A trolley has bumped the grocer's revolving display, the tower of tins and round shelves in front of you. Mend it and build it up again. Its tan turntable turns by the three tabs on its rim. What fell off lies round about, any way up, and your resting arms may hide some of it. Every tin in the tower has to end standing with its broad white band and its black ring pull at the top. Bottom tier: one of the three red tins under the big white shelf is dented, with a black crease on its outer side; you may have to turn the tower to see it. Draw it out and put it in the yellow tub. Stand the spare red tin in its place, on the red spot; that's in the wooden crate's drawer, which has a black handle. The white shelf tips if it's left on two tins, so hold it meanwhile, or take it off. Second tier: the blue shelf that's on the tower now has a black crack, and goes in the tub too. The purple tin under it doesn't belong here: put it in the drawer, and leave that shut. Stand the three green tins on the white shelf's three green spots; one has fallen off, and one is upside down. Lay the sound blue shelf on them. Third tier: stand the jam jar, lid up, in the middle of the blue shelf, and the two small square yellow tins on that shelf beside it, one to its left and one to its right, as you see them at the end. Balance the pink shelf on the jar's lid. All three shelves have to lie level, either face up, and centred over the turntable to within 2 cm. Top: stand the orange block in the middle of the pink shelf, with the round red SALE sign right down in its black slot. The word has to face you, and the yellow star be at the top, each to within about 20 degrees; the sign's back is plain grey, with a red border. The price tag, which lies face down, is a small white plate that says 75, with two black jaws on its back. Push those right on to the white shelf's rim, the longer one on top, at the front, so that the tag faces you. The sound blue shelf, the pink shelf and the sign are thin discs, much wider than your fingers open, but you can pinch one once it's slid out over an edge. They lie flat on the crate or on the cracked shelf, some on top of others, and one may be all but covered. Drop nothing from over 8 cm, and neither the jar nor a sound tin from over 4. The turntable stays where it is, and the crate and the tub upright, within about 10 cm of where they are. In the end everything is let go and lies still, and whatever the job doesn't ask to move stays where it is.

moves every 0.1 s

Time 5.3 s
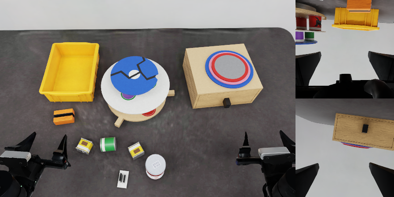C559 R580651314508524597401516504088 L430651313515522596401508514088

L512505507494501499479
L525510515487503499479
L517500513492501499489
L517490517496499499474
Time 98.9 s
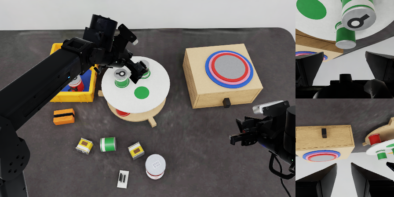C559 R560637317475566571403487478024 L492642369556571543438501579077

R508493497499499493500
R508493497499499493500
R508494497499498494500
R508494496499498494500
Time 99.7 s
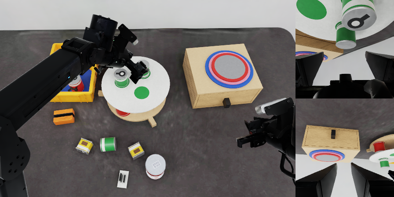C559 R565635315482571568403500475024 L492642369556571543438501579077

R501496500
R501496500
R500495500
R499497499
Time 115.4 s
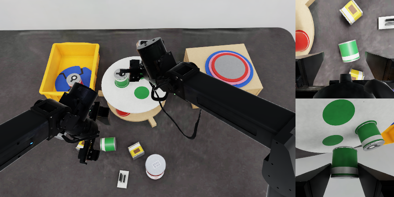C559 R494642365470567567405477480043 L467665315532594512486517402076

R502511521502495477490 L494507500484485500500
R503512520502496479490 L494506500485486500500
R504511513501497485490 L495503499489490500500
R505514506500499491490 L497501498494495500500
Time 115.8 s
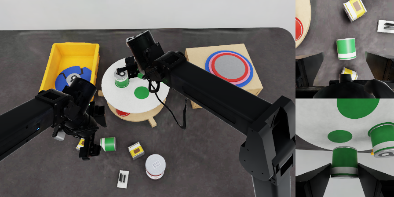C559 R494645371480571568403497474043 L465667316531595502500502400076

R504515503500500495490 L499500498498498500500
R502515502500501497490
R502515502
R502513502
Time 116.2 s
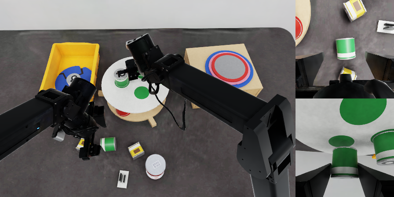C559 R494647372481571568404499474043 L465667316531595501501501400076

R502513501
R503513501
R503514501
R503511501
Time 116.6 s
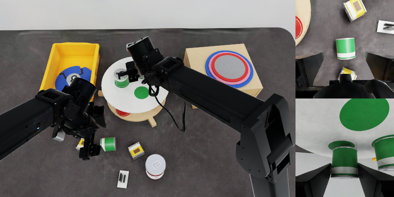C559 R494650372481571568404499474043 L465667315531595501502501400076

R502509501
R502507501
R502506501500501498515
R503506501500501498515
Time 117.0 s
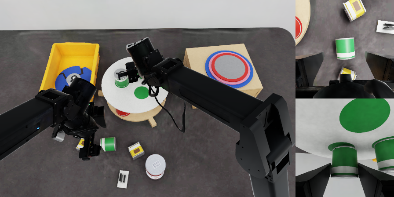C559 R494651372481571568403499474049 L465667315531595501502500400076

R503506500500501498512
R502507499
R501506499
R501504499
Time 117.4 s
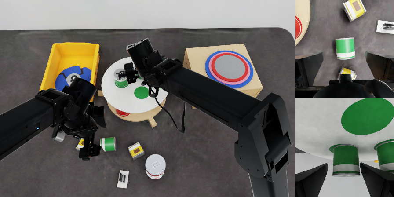C559 R494652373482571568403500475056 L465667315531595501502500400076

R501502499
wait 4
L501508500
L503516500
L504520501
